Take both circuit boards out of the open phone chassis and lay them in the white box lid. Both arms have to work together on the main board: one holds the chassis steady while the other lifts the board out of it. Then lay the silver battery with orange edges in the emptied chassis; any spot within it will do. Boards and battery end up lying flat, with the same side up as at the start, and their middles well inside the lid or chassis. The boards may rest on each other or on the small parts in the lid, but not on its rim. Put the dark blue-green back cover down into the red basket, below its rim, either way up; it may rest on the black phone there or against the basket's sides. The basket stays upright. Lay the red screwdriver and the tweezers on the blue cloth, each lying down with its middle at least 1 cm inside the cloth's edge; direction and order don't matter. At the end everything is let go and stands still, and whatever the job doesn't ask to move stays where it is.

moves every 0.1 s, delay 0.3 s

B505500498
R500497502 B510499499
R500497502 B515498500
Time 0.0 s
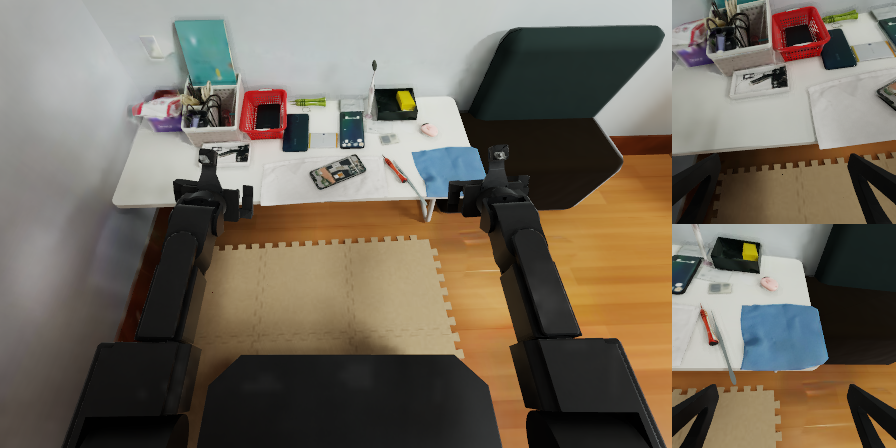C560 R576629351509552585599485498099e582606233 L438631349492555583599515500099e432607232

R500497502 B519498500
R500497502 B520498500
R500497502 B521497500
R500498502 B521497500
B521497501
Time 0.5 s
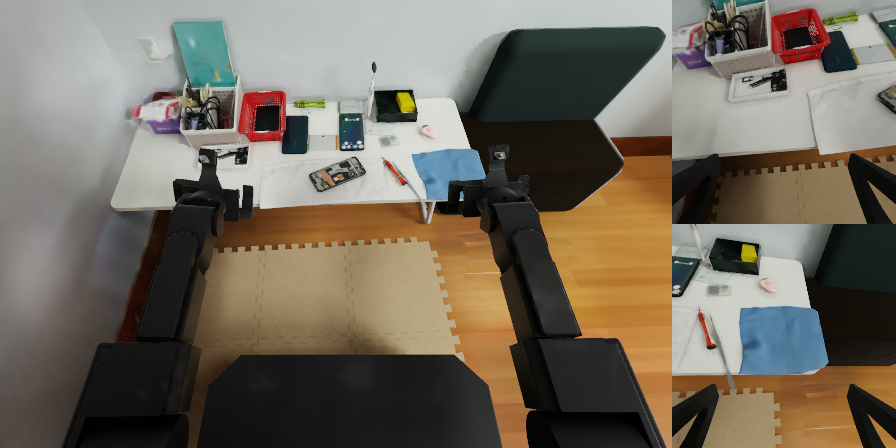C560 R578628352509552585599485498099e584605235 L440630350492555583599515500099e434605233

B521497501
B521497501
B520497500
B520497500
B520497500
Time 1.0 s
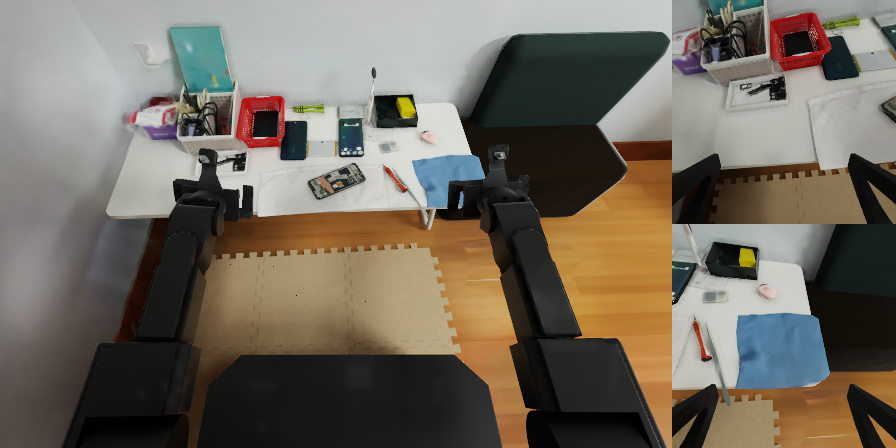C559 R579630359508552585599485500099e587607241 L442632356491555583599515501099e437608238

B521497500
B521497501
B521497501
B521497501
B521497500
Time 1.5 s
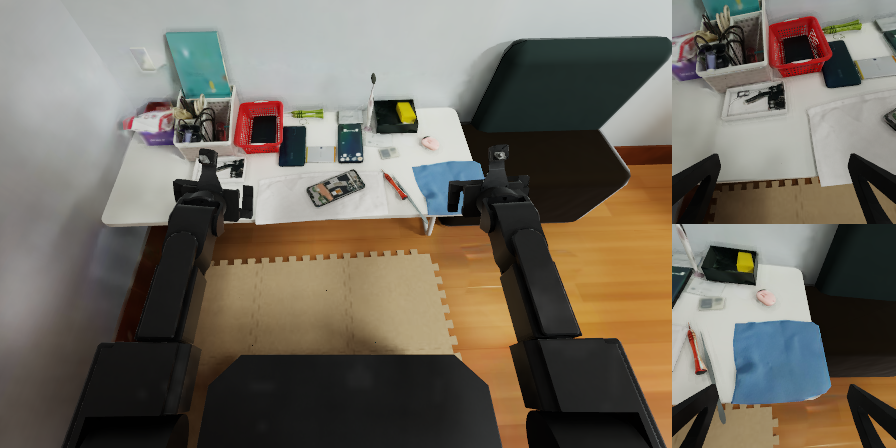C559 R577629355510552585599485498099e583606237 L439631353492555583599515499099e433607236

B521497500
B521497501
B521497501
B520497501
B520497501
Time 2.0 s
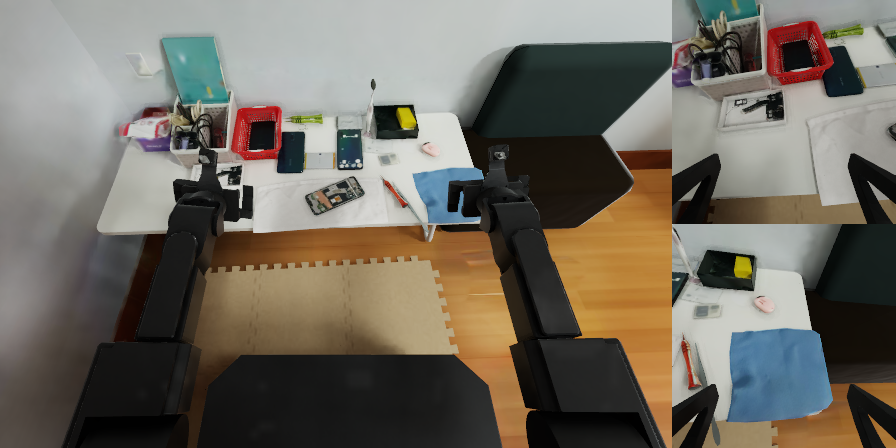C560 R579629350511552585599485497099e583606232 L441631350493555583599515498099e433607233

B520497501
B521497501
B521497500
B521497500
B521497501
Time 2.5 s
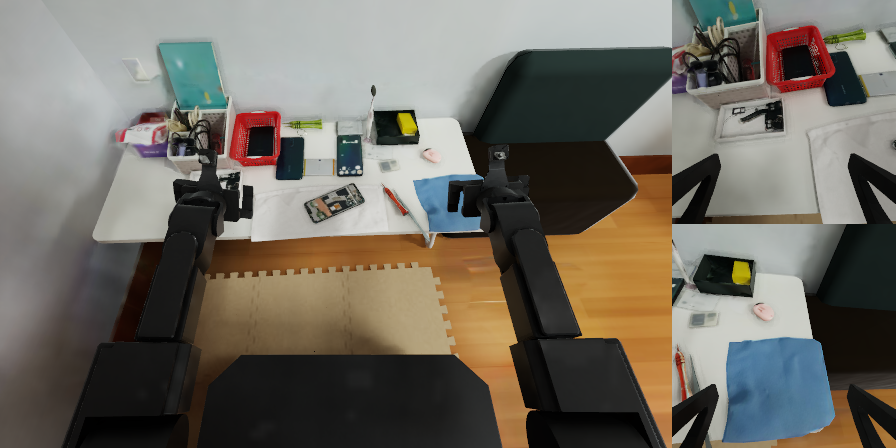C560 R575631352510552585599485497099e580607234 L437633351493555583599515499099e430608234

B521497501
B521497501
B521497501
B520497501
B520497500
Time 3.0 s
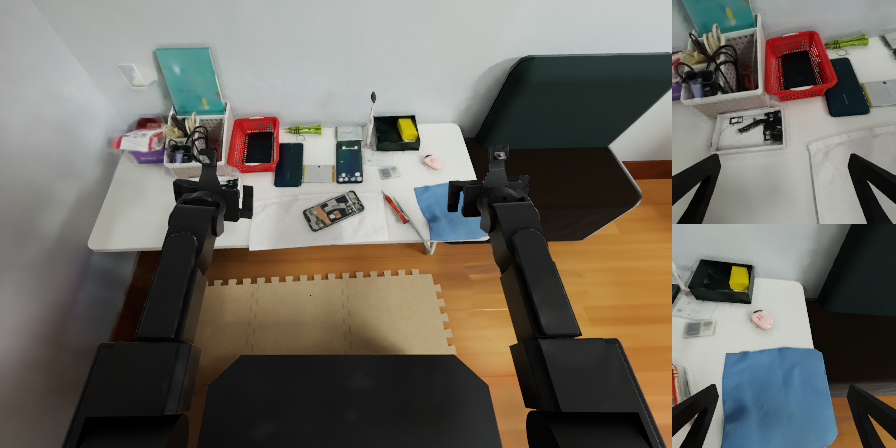C560 R576629355509552585599485498099e582606237 L438631353492555583599515500099e432606236

B520497500
B521497501
B521497501
B521497501
B521497501
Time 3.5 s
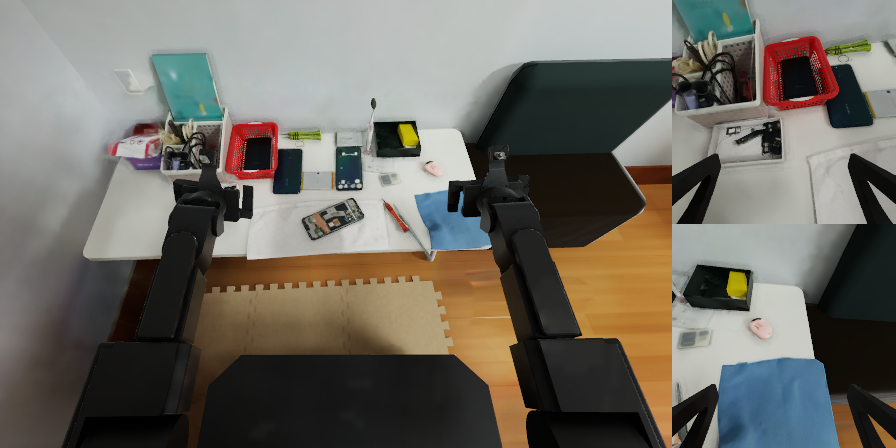C560 R580627352509552585599485499099e587604234 L443629349492555583599515500099e437604232

B521497501
B521497501
B521497501
B520497500
B520497500
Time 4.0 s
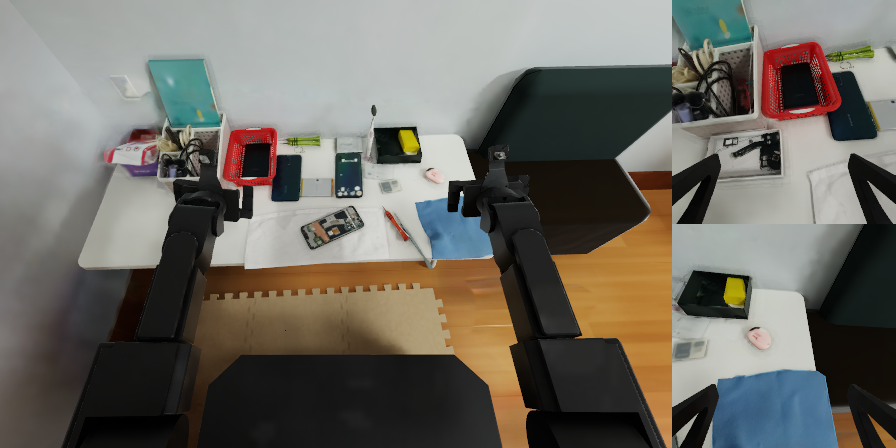C560 R576630355509552585599485499099e583607238 L438632353491555583599515500099e432607236

B520497501
B521497501
B521497501
B521497501
B521497501
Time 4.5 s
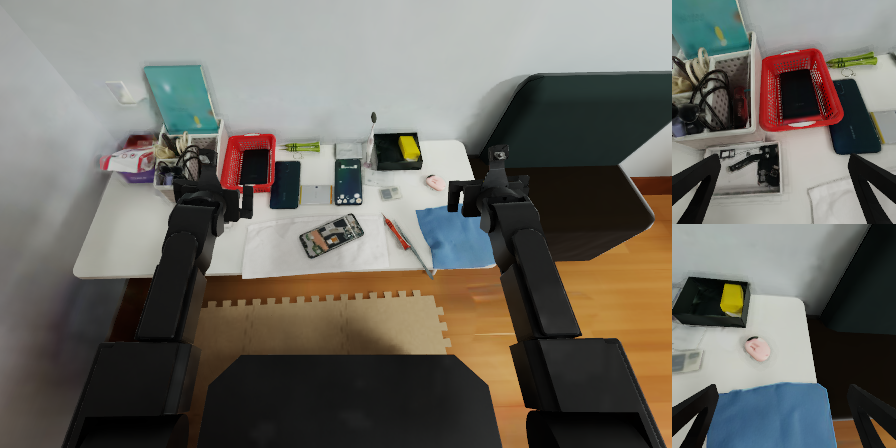C559 R575630355510552585599485497099e580607237 L437632355493555583599515498099e430607238

B521497501
B521497500
B521497501
B520497501
B520497500
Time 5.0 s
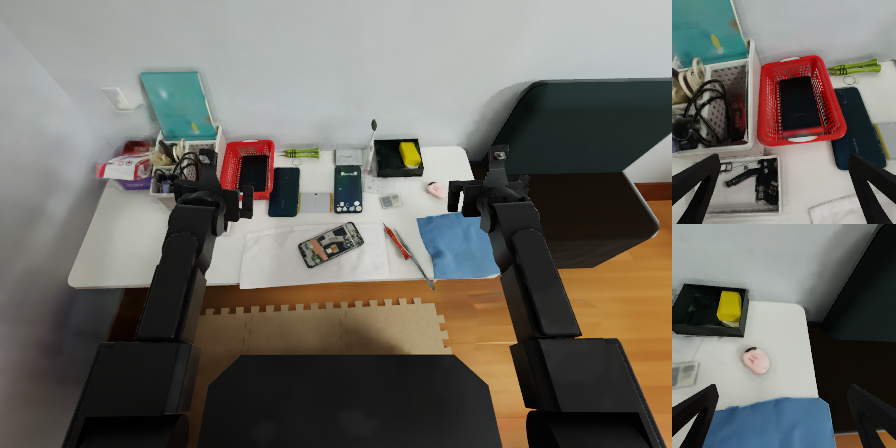C560 R577631354510552585599485498099e583608236 L440633353492555583599515499099e433608235

B520497500
B521497501
B521497501
B521497501
B521497501
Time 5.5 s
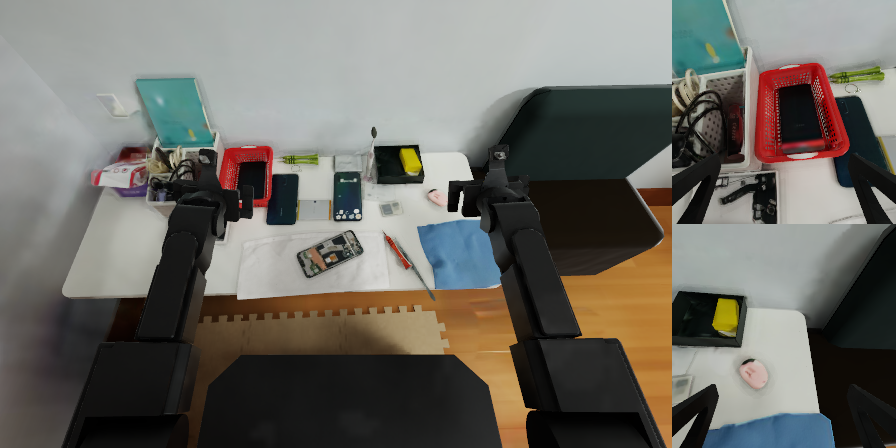C559 R572631352510552585599485498099e578608235 L434633351492555583599515499099e428608234

B521497501
B521497501
B521497501
B520496500
B520496500
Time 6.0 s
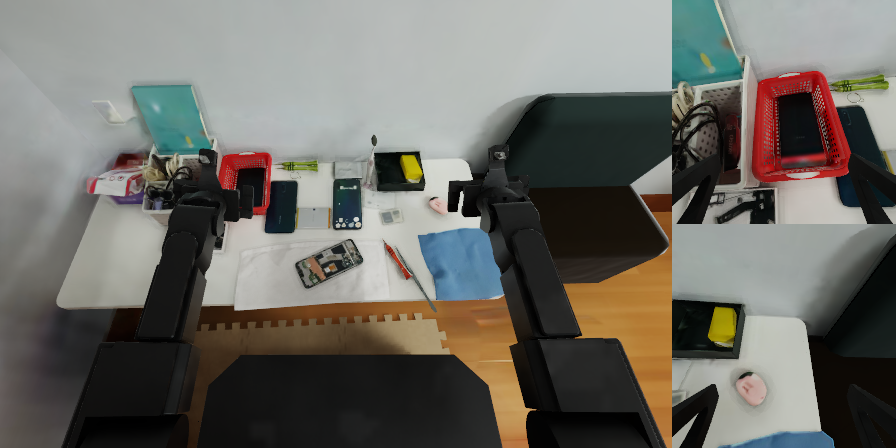C560 R576628354509552585599485499099e582605237 L438631352492555583599515500099e432606235

B520497501
B521497501
B521497501
B521497501
B521497501
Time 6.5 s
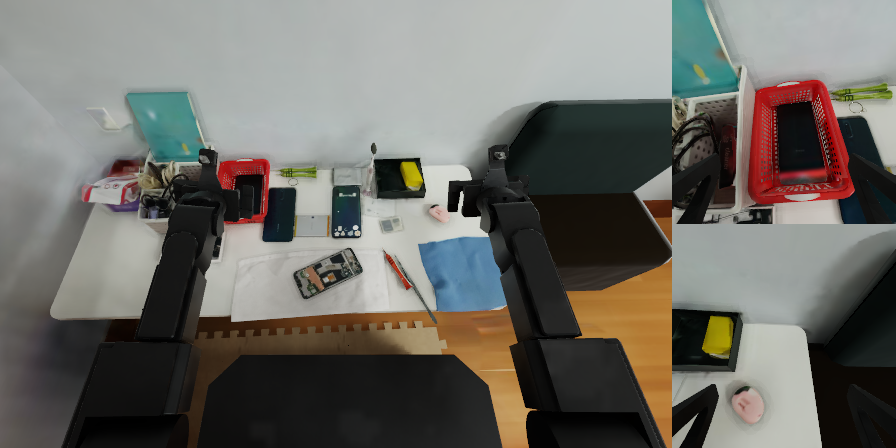C560 R580631354510552585599485498099e586608236 L443633352492555583599515499099e436609235

B521497501
B521497501
B521497500
B520497500
B520497501
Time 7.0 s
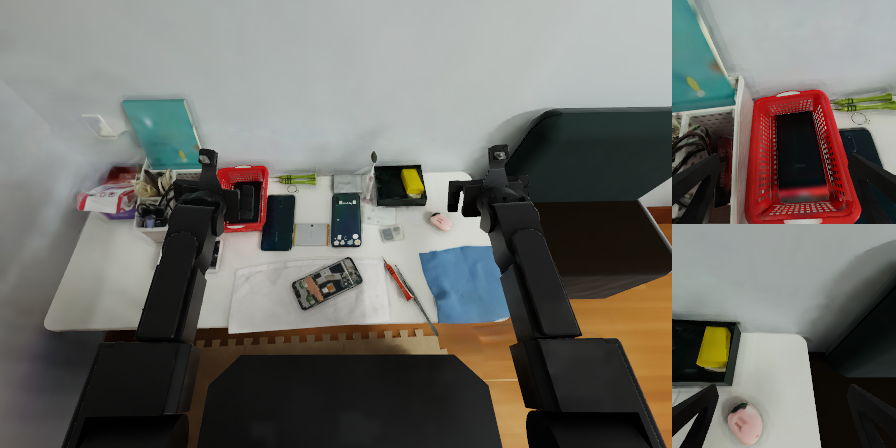C560 R576629352509552585599485498099e582606234 L438631350492555583599515500099e432606233

B520497501
B521497501
B521497500
B516497500
B511498501
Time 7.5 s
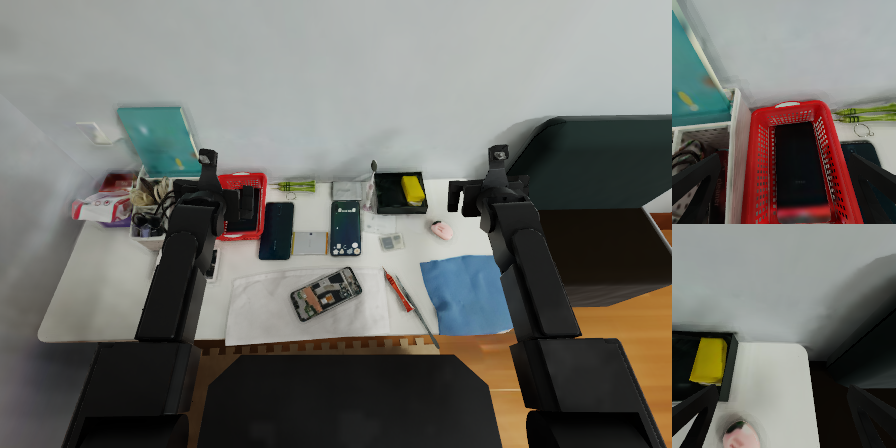C560 R575631351509552585599485499099e581607234 L437633349492555583599515500099e431608232

B506498500
hold
hold
hold
L503500498499503500460
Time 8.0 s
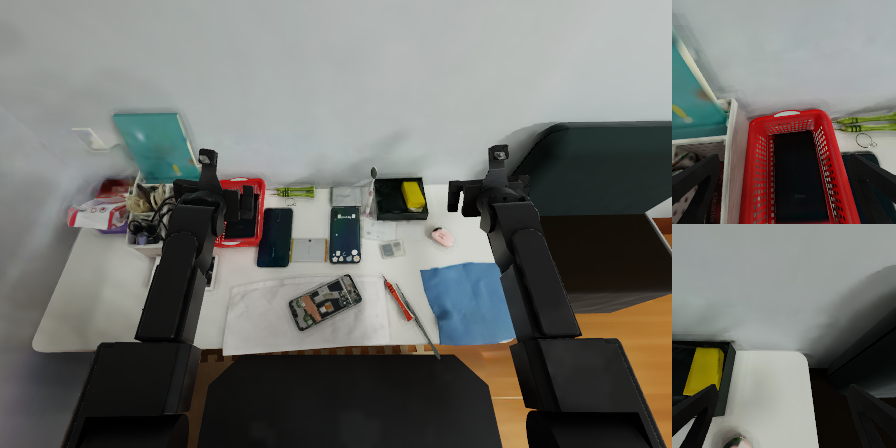C560 R575629350509552585599485498099e581605232 L437631348492555583599515500099e431606231

L506500496498506500460
L511500491496511501460
L513502487494516502465
L515502484494518502481
L514504483494517503495
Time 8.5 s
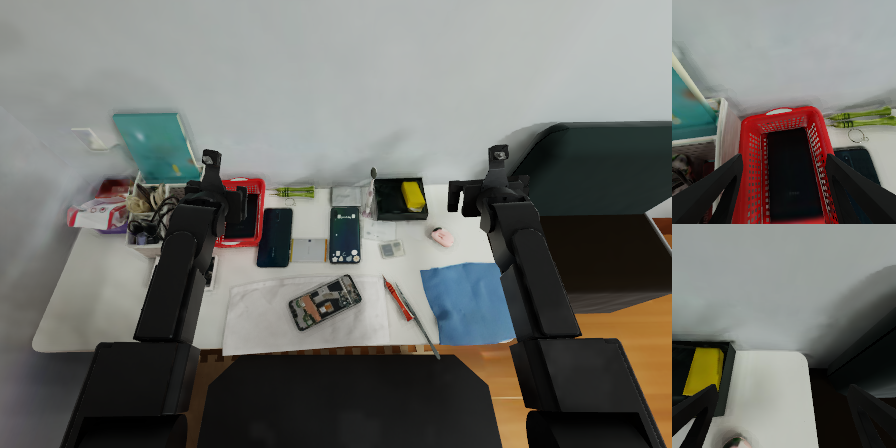C560 R575629350509552585599485498099e581605232 L441632347499559581598515490048e429605231

L516504482494518503500
L518505482494518503500
L516504483494518504500
L517503484494518503500
L516500487495517504500
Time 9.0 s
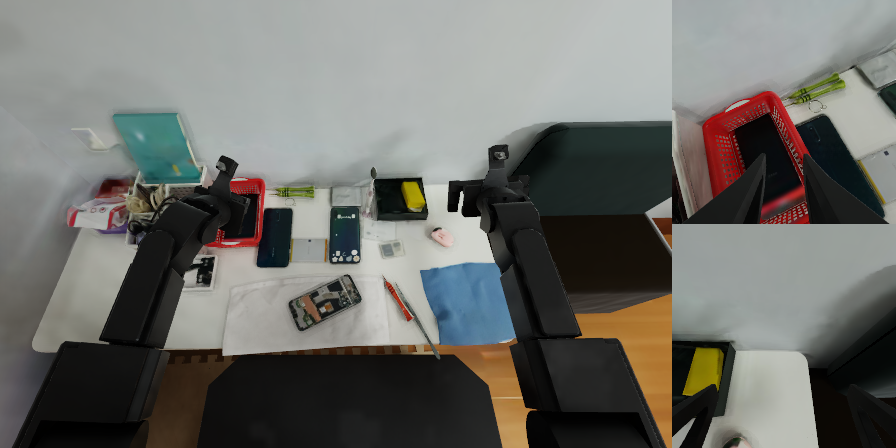C560 R575629350509552585599485498099e581605232 L449633341520567572591515461028e419602231

L516498490495517505500
L518496493497518504500
L516496494497518504500
L515500491496518505500
L515501491496517506500
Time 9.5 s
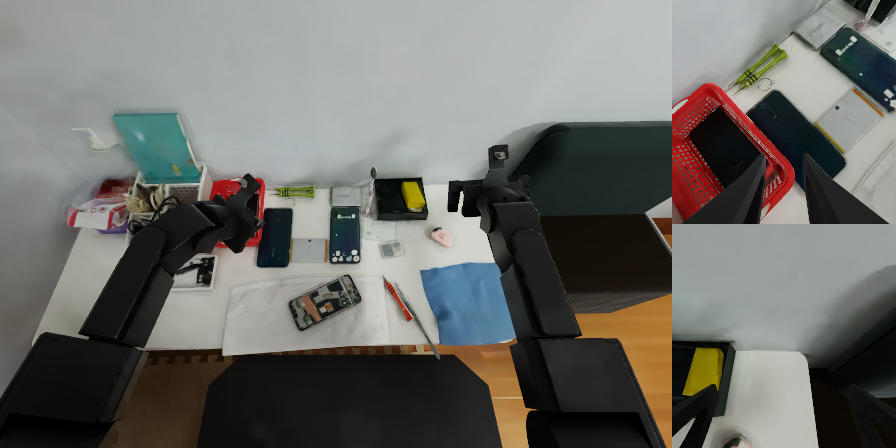C560 R575629350509552585599485498099e581605232 L459637330537577552570513430028e412597234

L516501490496517506500
L516501491497518506500
L515502491497517506500
L515502491497517506500
L516502489497518506500
